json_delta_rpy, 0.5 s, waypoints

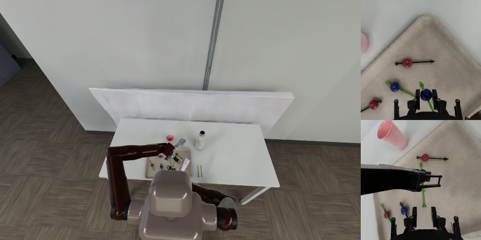R 351 47 64, 68 25 -69, -24 -82 -53, 27. L 428 32 66, 20 -16 -97, -61 -79 1, 24. Camera -118 -35 1232, 63 4 -77, 7 -100 1

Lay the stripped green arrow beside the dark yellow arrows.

{"right": {"position": {"x": 13.5, "y": 0.9, "z": -3.5}, "rotation": {"roll": -0.1, "pitch": -0.3, "yaw": 0.1}, "grip": 0.42}, "left": {"position": {"x": -10.0, "y": -3.0, "z": 7.8}, "rotation": {"roll": -0.3, "pitch": -0.2, "yaw": 0.2}, "grip": 0.14}}
